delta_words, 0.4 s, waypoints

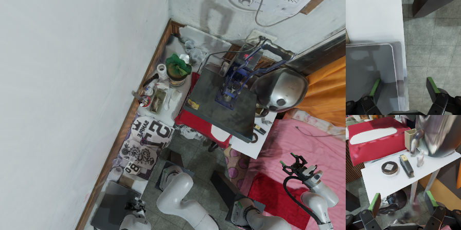R 787 1180 -249, -53 47 71, 80 1 60, 91. L -274 1303 -636, -2 100 1, 90 2 -44, 91. Camera 1319, 0 100 4, 100 0 0

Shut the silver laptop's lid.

R away 1 tipaway 0 L up 44 away 25 tipaway 0
